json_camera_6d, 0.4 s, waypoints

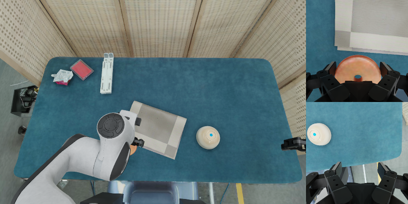R 477 157 546, 1 38 93, 98 17 -8, 70. L -108 172 732, 0 34 94, 96 26 -9, 83. Camera 864, -1 -38 -93
{"right": {"position": [0.477, 0.157, 0.546], "rotation": [0.183, -0.911, 0.370, 0.983, 0.166, -0.078], "gripper": 0.070}, "left": {"position": [-0.108, 0.172, 0.732], "rotation": [0.274, -0.903, 0.331, 0.962, 0.258, -0.093], "gripper": 0.083}}

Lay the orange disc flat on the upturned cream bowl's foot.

{"right": {"position": [0.477, 0.157, 0.546], "rotation": [0.183, -0.910, 0.371, 0.983, 0.166, -0.077], "gripper": 0.070}, "left": {"position": [0.048, 0.159, 0.735], "rotation": [0.744, -0.623, 0.242, 0.668, 0.687, -0.285], "gripper": 0.043}}
